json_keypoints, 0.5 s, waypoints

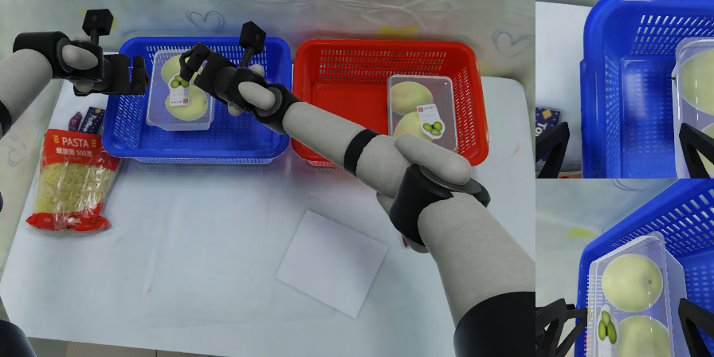R 579 164 144, 62 63 -47, 0 -61 -80, 89. L 566 321 124, 44 -9 -89, -2 -100 9, 89. Camera 88 -14 826, 37 6 -93, 5 -100 -5
{"right": {"points": [504.3, 88.9, 200.8, 578.5, 197.1, 187.5, 578.8, 130.9, 100.5]}, "left": {"points": [512.6, 331.8, 231.1, 565.0, 266.6, 129.3, 566.9, 374.7, 119.1]}}

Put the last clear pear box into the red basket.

{"right": {"points": [497.4, 57.9, 268.3, 564.8, 170.4, 253.8, 569.8, 102.6, 167.4]}, "left": {"points": [513.4, 305.7, 285.7, 559.5, 224.2, 192.8, 571.3, 331.0, 169.9]}}
